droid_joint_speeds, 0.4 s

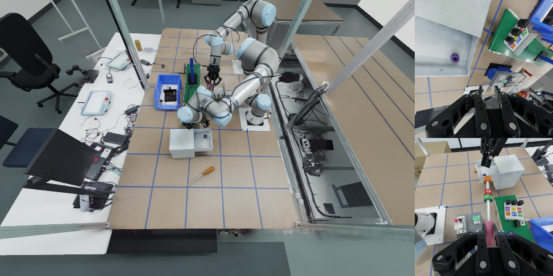R joints 132 -67 85 -133 -72 -36, 397 284 265, 7 49 -87, 99 -14 0, 20. L joints -46 -110 -82 -118 83 27, 430 552 246, -38 -52 -77, 40 -84 37, 35. Camera 461 1142 1032, -4 -49 -87, -100 0 5

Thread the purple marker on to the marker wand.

[0.00, 0.00, 0.00, 0.00, 0.00, 0.00, 1.00, 0.00, 0.14, -0.21, 0.39, 0.08, 0.29, 0.60]
